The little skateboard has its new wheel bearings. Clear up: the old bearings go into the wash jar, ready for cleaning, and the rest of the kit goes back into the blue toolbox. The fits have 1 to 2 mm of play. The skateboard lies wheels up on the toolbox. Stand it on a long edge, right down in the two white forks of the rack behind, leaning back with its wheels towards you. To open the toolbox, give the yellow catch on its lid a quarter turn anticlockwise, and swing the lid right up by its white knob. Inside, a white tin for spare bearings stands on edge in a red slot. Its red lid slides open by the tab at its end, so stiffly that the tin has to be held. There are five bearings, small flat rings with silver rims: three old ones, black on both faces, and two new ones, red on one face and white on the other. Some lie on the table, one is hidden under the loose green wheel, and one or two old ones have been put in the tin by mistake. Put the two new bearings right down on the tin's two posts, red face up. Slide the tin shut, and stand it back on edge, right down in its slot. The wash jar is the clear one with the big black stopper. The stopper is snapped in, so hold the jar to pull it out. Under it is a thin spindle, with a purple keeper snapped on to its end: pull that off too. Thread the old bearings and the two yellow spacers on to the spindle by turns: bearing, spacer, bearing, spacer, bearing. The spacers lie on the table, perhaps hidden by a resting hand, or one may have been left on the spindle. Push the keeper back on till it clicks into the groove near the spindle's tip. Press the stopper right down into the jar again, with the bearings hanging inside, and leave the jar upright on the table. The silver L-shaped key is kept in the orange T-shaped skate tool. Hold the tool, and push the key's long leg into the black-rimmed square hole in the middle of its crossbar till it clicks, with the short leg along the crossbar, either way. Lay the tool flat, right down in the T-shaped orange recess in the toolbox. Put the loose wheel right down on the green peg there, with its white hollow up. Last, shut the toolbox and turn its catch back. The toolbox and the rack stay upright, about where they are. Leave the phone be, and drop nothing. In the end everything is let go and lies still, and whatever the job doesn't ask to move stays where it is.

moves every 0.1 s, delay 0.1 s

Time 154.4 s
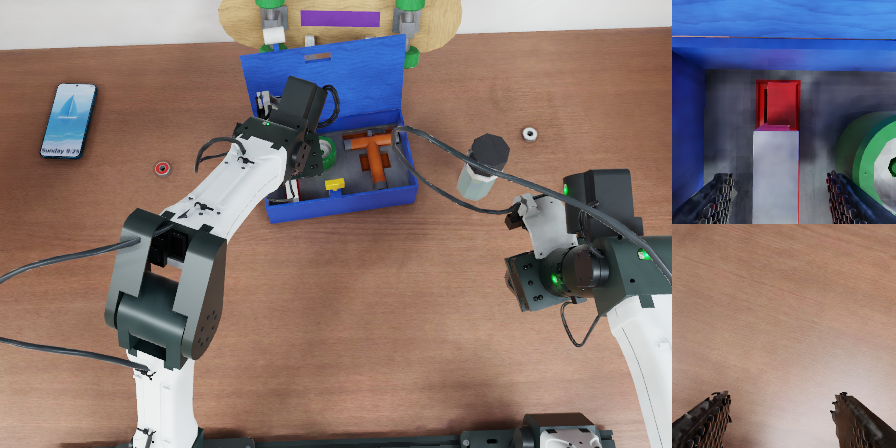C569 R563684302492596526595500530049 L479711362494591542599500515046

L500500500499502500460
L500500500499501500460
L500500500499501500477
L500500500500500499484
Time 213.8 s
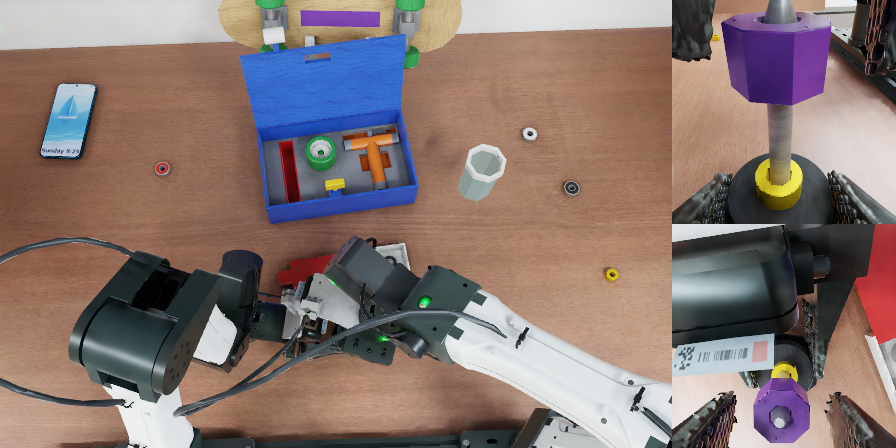C569 R504697288466594511527499596044 L505711288598518489488502401047

L500503495
L500503495
L500503495
L500503495
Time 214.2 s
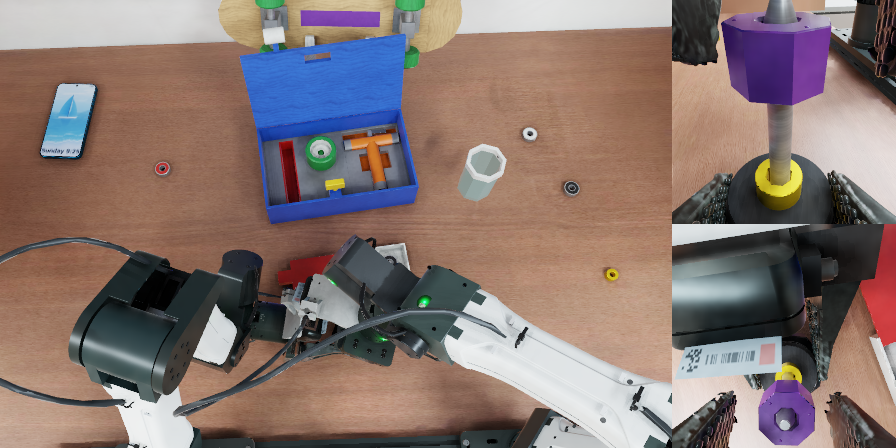C569 R503697288466593510527500596044 L505711288598518489488502401047

R500500501500500499460 L500503495
R500500501500500499460 L500503495
R500500500500500500477 L500503495
R500500500500500500477 L500503495
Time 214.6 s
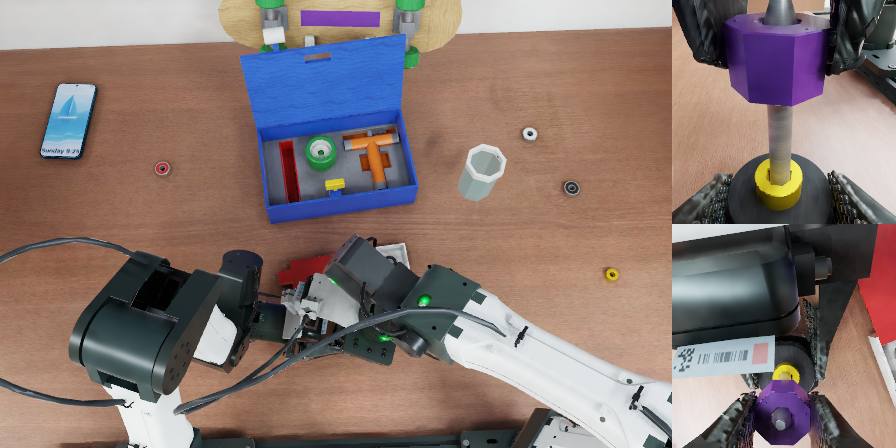C569 R503697288466594510527499596023 L505711288598517489488502401047

R500500500500500500477 L500503496
L500503496
L500503496
L500503495
L500503496
L500503496
L500503496
L500503496
L500503496
R495493503502500502490 L500503496
R491486506503500503490 L500503496
R491480506503500503490 L500503496
R492474506503500503490 L500503496
R493469505503500504490 L500503496
R493467505504500504490 L499503497
R493474505504500504490 L499503497
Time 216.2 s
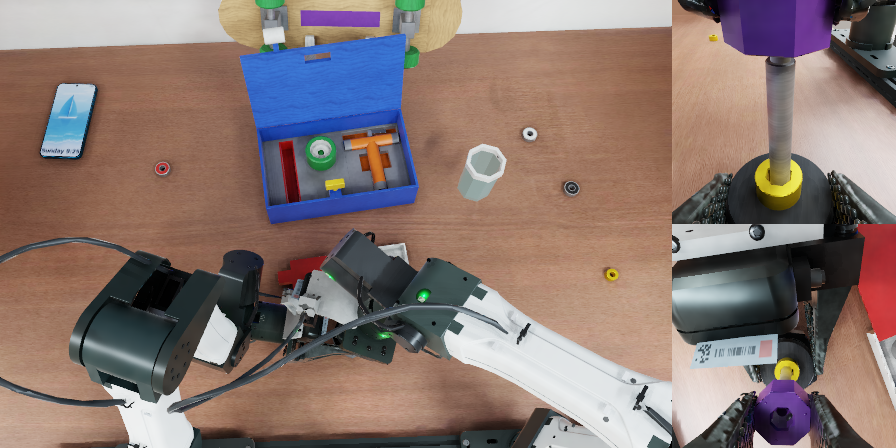C569 R503693288467594509527501596023 L505711288598517488488502401047

R494480505504500504490 L499503497
R496485504503500503490 L499503497
R496486504503500503490 L499503497
R495486504504500504490 L499503497
